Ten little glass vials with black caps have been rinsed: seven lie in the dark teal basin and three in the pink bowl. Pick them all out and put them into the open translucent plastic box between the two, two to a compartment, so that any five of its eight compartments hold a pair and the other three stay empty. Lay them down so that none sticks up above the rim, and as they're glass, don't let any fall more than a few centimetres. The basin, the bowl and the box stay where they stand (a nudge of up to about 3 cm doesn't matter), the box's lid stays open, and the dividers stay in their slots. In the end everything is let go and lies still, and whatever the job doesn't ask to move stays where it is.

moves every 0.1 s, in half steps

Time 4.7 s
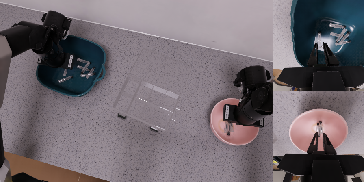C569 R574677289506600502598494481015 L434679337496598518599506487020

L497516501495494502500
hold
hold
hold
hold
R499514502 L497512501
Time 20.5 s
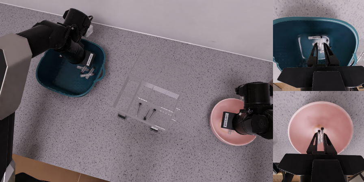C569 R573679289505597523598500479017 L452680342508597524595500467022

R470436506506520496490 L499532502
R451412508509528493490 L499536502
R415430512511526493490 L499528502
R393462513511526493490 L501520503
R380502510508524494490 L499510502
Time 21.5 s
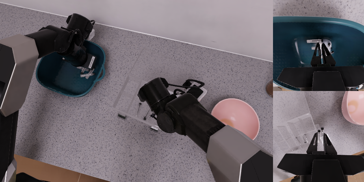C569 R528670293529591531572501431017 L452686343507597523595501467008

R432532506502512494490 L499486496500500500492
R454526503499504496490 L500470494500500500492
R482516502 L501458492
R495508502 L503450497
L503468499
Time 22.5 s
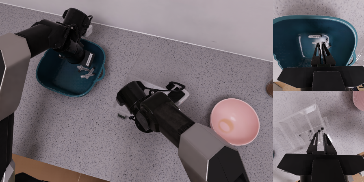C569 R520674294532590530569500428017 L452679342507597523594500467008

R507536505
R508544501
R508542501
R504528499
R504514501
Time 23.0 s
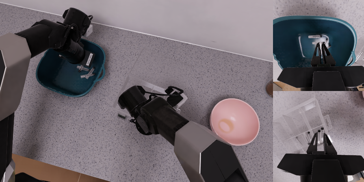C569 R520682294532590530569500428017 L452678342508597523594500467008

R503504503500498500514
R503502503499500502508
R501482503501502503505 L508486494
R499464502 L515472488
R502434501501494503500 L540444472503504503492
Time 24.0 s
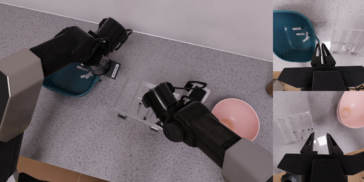C569 R535663288525590535583498445048 L475665325502596528593508465008

R619462440503480503540 L595538423501508509492
R620468443503482503537 L594542425501508509492
R607474449503486503524 L587538433500508506492
R592478456506488502509 L579534439501508504492
R561486471504492501500 L555524460501506503492
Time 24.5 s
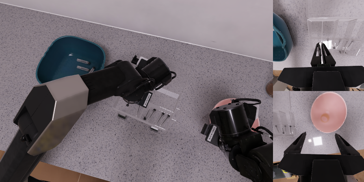C569 R558658277518590539592499460094 L494673310498596529592513462008

R541490481504498501500 L535516472
R517494493 L514508490
R508498496 L504502499
hold
hold
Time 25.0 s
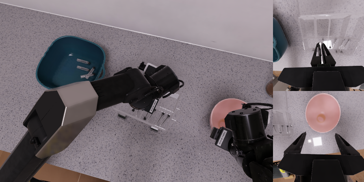C569 R563657274518590541592500460094 L499675306498596529591514460008

hold
hold
L497510503
L496520505501502503492
L495534502
L496544501
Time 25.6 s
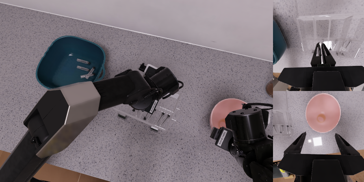C569 R563657274517590541592500460094 L499679307499595530591514460008

L494540498
L494530498
L497516501
L497510501
L497504501498500499514
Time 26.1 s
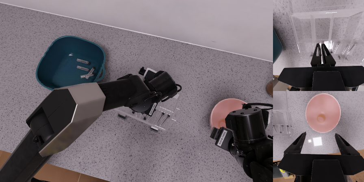C569 R563657274517590541592500461094 L499684307498596530590514460009

L496502499498500499506
L498484499
L501468498
L504436499501508496500
L506414502502516494500
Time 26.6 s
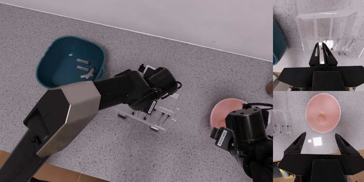C569 R563657274517590541592500461094 L498679307497596529590515458014

L481412519501536492500
L455424537501554490500
L413454560499552496508
L393478568496552499508
L385496572495550502505
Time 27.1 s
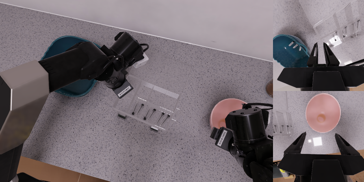C569 R563657274517590541592500461094 L486663316515596525560511421021

L385498574497548503500
L389506573495548502500
L389514573493550502500
L402538567491550501500
L411560560489548500500
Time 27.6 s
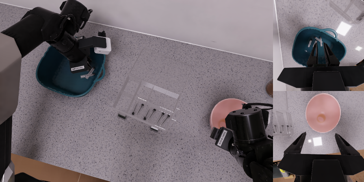C569 R563657274517590541592500461094 L458668335523597509508507401021

L433570544489540500500
L449570535490532499500
L472550520492522499500
L483534513494512500500
L494514506498508499500
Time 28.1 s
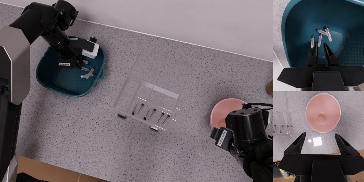C569 R563657274517590541592500461094 L449680340523597496485500401021

L499502504
hold
hold
hold
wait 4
L505510498500498500500
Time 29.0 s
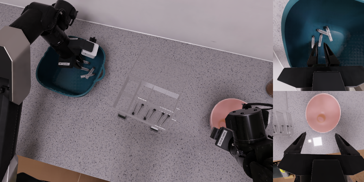C569 R563657274517590541592500461094 L449681341523597497484500401021

L510522497500496500500
L511536493
L512542491
L509532493
L506522494
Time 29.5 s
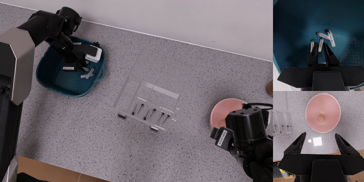C569 R563657274517590541592500461094 L451687341524597497485501401021

L506512496
L504508495
L503504497498498499478
L501502496497498501478
L501502496497498501491
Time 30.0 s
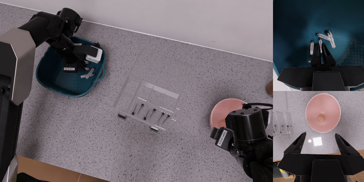C569 R563657274517590541592500461094 L451688340524597497486500401009

L503502499500500500491
L497486501500500500492
L493470502
L510446491503482503492
L526428480504462506492
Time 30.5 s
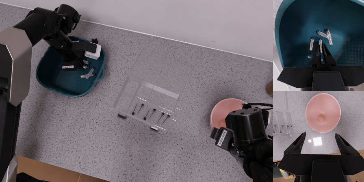C569 R563657274517590541592500461094 L451681339522598499497499400009

L549408458506450508492
L561402447507440511492
L565418442507442509492
L567436443506448506492
L572480441507448505492
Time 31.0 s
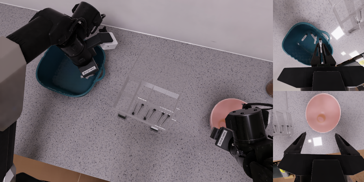C569 R563657274517590541592500461094 L465662328511598514551507414009

L580518437510448501492
L581546427510448501492
L578558424510446501492
L566554432508456501492
L556548443508464501492
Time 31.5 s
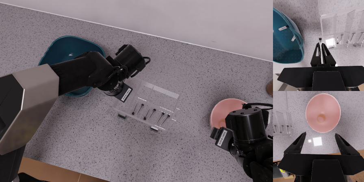C569 R563657274517590541592500461094 L481670314502596526584512447009

L538532465506474500492
L528520476502486501492
L514510490502494501492
L507502498
hold
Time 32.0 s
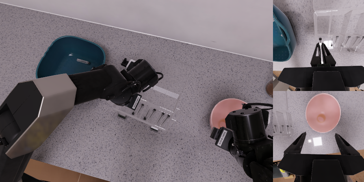C569 R563657274517590541592500461094 L487675309498596529590514460009

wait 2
L499512496
L499524491
L494538492
L493546495499500504492
L494540498
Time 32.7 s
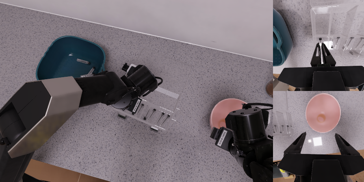C569 R563657274517590541592500461094 L487681308499595530590514459009

L494532498
L496518501
L496510501
L498504499498500499514
L498502499498500499506
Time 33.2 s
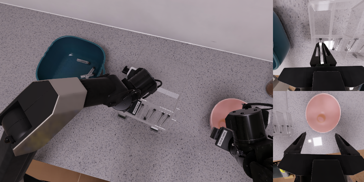C569 R563657274517590541592500461094 L487684308498596529590514460014

L500480500
L500458500
L502426505500510500500
L502406507500522500500
L479414529497546503500
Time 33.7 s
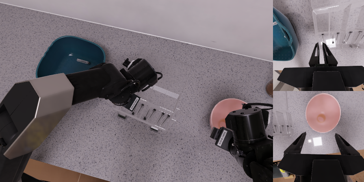C569 R563657274517590541592500461094 L486673308498596528586516452015

L457430550494566506500
L421462578495566509500
L408484593495566507500
L398502597495564509500
L399512600495566509500
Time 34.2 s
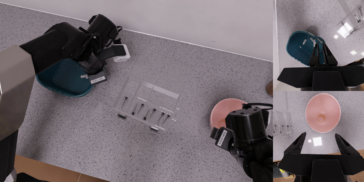C569 R563657274517590541592500461094 L467664328507598520527517405015

L406536592494566506500
L412554588496564505500
L425564569496556505500
L440566555497546503500
L462550535497530501500
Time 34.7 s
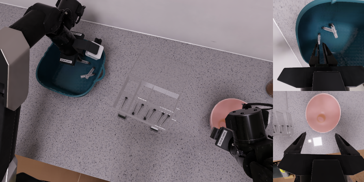C569 R563657274517590541592500461094 L450675345511599513475515404015

L476534521498516499500
L490514509498508499500
L498502506
hold
hold
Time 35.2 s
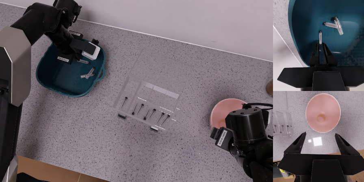C569 R563657274517590541592500461094 L447679348512599511468514406015

hold
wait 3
L503512499500496500500
L504524499500492500500
L505536498499494502500
L505540498
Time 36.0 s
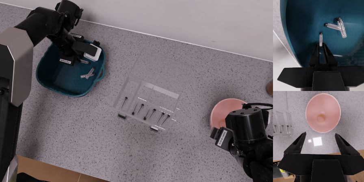C569 R563657274517590541592500461094 L447684348512599512471515406015

L506532496
L503524497
L503512499
L503508499
L501506496498498499485
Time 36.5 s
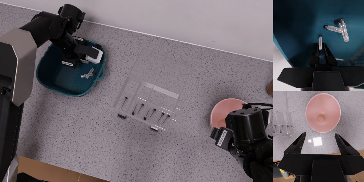C569 R563657274517590541592500461094 L448687348512599512471515406011

L501506496498498499485
L501504496497498501492
L501504496497498501492
L499486496500500500492
L498466495
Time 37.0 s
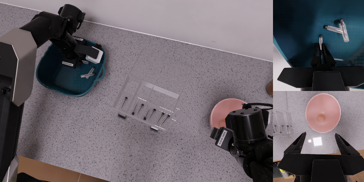C569 R563657274517590541592500461094 L448687348512599511472514405008

L518442474498478495492
L539420461497456490492
L560406445496446488492
L568406435496438486492
L571414432494436487492
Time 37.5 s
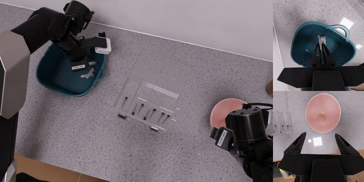C569 R563657274517590541592500461094 L459670335515598511521507403008

L572420430492436487492
L574460429488440492492
L575498425482444496492
L576536419479442499492
L575554420479440499492
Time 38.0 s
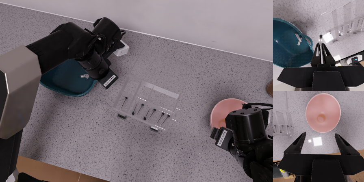C569 R563657274517590541592500461094 L477667317516599506574492433008

L564552427481448500492
L556544439485458499492
L537526460492472499492
L524514475494484500492
L512504489498492499492
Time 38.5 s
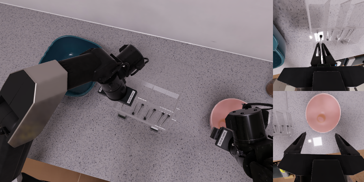C569 R563657274517590541592500461094 L487676305515599500590487459008

L505498498
L502496501
L501496503
L501494503
L501494503
L499496502
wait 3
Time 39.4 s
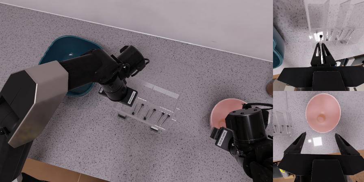C569 R563657274517590541592500461094 L487676305515599500590486459008

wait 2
L499516502
L499536504
L496542501
L494544498
L494534498
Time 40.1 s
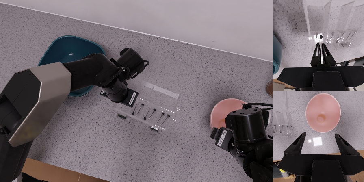C569 R563657274517590541592500461094 L488680306517598502590485460009

L492530497
L492524497496500505514
L492520497496500505506
L494496498
L499464497
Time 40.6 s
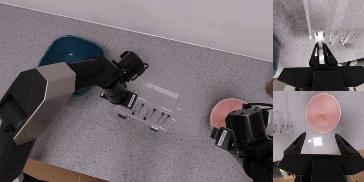C569 R563657274517590541592500461094 L487682305514599499591487460015

L500424506505510498500
L499400510508520494500
L463412532513536494500
L426436552515548495500
L391468569514544496508
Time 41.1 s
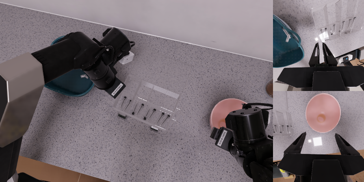C569 R563657274517590541592500461094 L480665310517598503576489436015

L383488578514540496508
L382518575511540498500
L388538571511544498500
L412564551511538500500
L437580535509532499500
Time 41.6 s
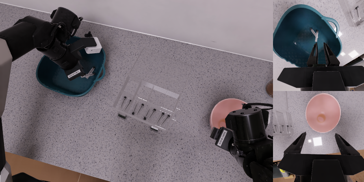C569 R563657274517590541592500461094 L453672329522597508539499408022

L466566513504524501500
L481548506502512501500
L495520502500506500500
L498506499
hold
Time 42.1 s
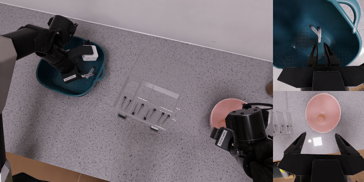C569 R563657274517590541592500461094 L449680330522597507531500405022

hold
hold
L505512504
L509522505
L509530503
L510532501
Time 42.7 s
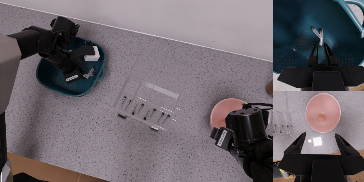C569 R563657274517590541592500461094 L450683332523597508531500405022

L508526496
L506520496
L503510497
L503506499
L503502499500500500478
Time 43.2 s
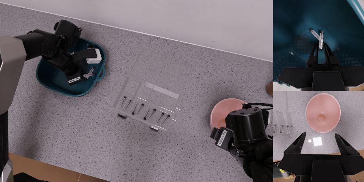C569 R563657274517590541592500461094 L451686332523597507530500405016

L503500497500500500478
L501500496500500500491
L501498496500500500492
L496484499500500500492
L494470500
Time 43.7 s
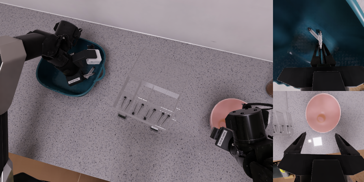C569 R563657274517590541592500461094 L451686331522597506530499405009

L492458504
L490452505
L494468504
L497486503
L499496502
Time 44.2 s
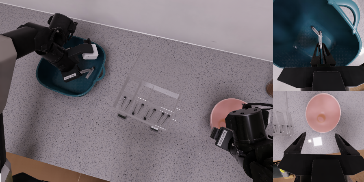C569 R563657274517590541592500461094 L449679331522597507531500405009

hold
hold
L507486498500496500492
L514476496498490499492
L535446491496478499492
L551420488494470500492
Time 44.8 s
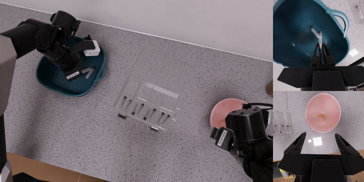C569 R563657274517590541592500461094 L453673329521598505543495410009

L572418483496468499492
L583432481494464498492
L594474474492466499492
L604510475494468500492
L605542467491468501492
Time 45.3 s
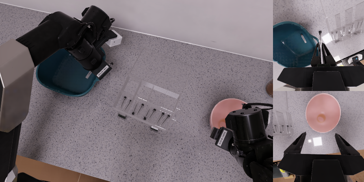C569 R563657274517590541592500461094 L474664324520598507572490431009

L601552466491466501492
L587548471492472499492
L574542475494478500492
L550530484496484501492
L532520488497490501492
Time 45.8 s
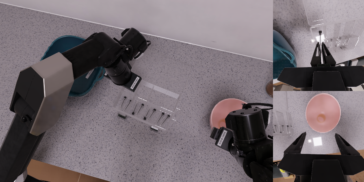C569 R563657274517590541592500461094 L491675317519598504585486450009

L515508495
L506500500
hold
hold
hold
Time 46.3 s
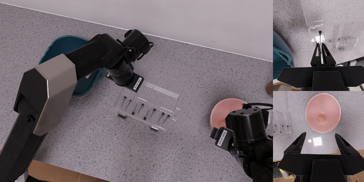C569 R563657274517590541592500461094 L493675317519598505586486451009

hold
L500510500
L497520501500502500492
L496536499
L496544499
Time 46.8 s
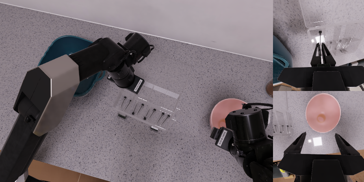C569 R563657274517590541592500461094 L493679317519598505586486451009

L494536498
L494526500
L497514501
L497510501
L497504501500502500514
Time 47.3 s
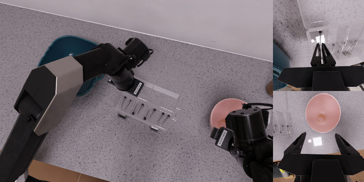C569 R563657274517590541592500461094 L493684317519598505586486451009

L497502501500502500506
L500480500
L500460500
L501426504506498494500
L499402508512498489500
